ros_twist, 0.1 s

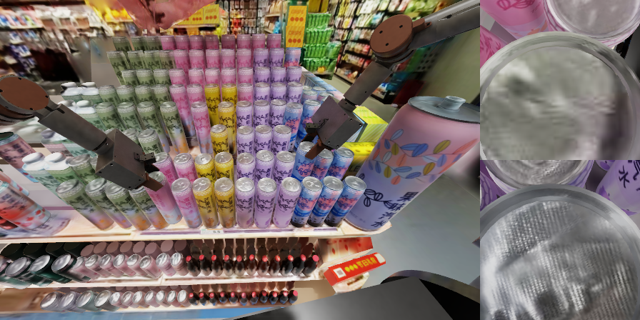R 521 -294 306, 10 39 -92, 96 -27 -1, 62. L 514 181 268, 14 -38 -91, -95 -31 -2, 62. Base. Head -10 42. Camera 149 -14 617, 75 -12 -65, -17 -99 -1

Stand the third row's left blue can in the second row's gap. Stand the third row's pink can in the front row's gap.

right_twist: {linear: {x: 0.001, y: -0.009, z: -0.037}, angular: {x: -0.03, y: 0.00, z: -0.01}}
right_gripper: {position: 0.021}
left_twist: {linear: {x: 0.005, y: -0.001, z: -0.040}, angular: {x: 0.00, y: 0.00, z: 0.00}}
left_gripper: {position: 0.021}
cmd_vel: {linear: {x: 0.000, y: 0.000}, angular: {z: 0.00}}
head: {pan: 0.00, tilt: 0.00}
